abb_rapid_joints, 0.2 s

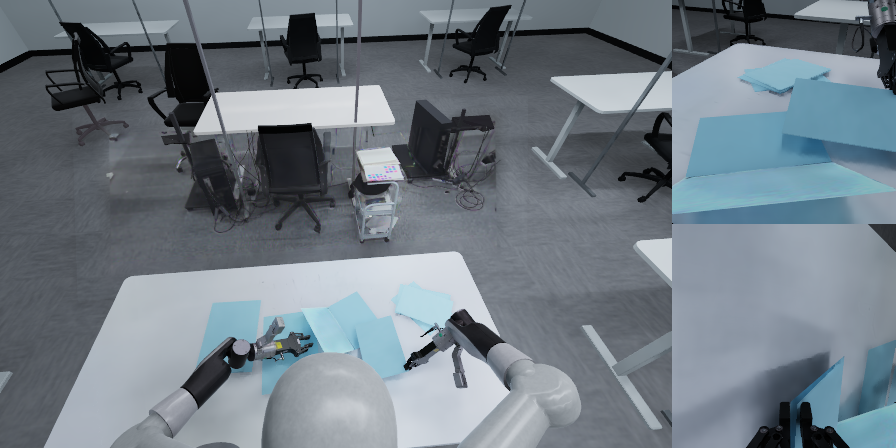R joints 91 53 -129 -67 -94 -57 -67, 357 -251 61, -31 69 -66, -18 64 75, 8. L joints -31 55 57 -87 -46 2 -35, 446 111 59, 36 -83 -42, -91 -42 5, 25. Camera -45 -22 1183, 70 2 -71, 1 -100 -2
T_ROB_R: MoveAbsJ [90.9,52.9,-128.6,-66.7,-94.4,-56.6,-66.8], vmax, fine, tool0;
T_ROB_R: g_MoveTo 8.0;
T_ROB_L: MoveAbsJ [-31.4,54.5,57.3,-87.1,-46.4,2.1,-35.5], vmax, fine, tool0;
T_ROB_L: g_MoveTo 24.9;

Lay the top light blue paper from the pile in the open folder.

T_ROB_R: MoveAbsJ [90.7,52.6,-128.7,-66.2,-94.7,-56.2,-67.1], vmax, fine, tool0;
T_ROB_R: g_MoveTo 0.0;
T_ROB_L: g_MoveTo 23.9;
